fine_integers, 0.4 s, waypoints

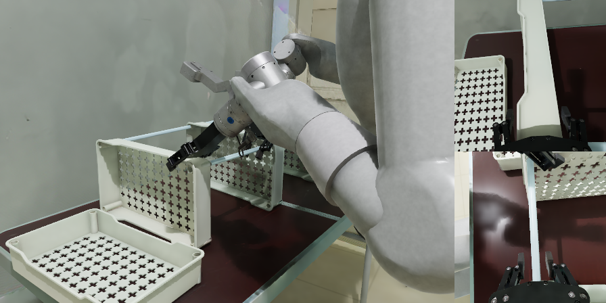R 305 -96 180, 14 56 -82, 97 -24 0, 31. L 383 75 192, 74 -14 -65, -21 -98 -3, 70. Camera -20 687 411, 43 -86 -26, -89 -45 0
30453,-9640,17976,-21165,-16528,-6719,3113,38313,7455,19151,27807,-3182,12809,7016

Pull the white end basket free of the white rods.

30457,-9683,17943,-21166,-16528,-6730,0,38313,7455,19151,27787,-3180,12821,1764
